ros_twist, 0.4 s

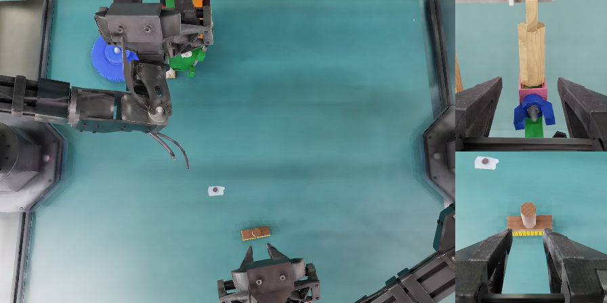R -173 -30 99, 70 13 -70, 17 -98 -1, 25. L 212 112 310, 100 -1 3, -1 -100 0, 44. Camera -156 -7 792, 22 4 -97, 0 -100 -5

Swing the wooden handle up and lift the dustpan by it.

right_twist: {linear: {x: 0.000, y: 0.000, z: 0.000}, angular: {x: 0.00, y: 0.00, z: 0.00}}
right_gripper: {position: 0.026}
left_twist: {linear: {x: -0.051, y: 0.001, z: -0.001}, angular: {x: 0.00, y: 0.00, z: 0.00}}
left_gripper: {position: 0.043}
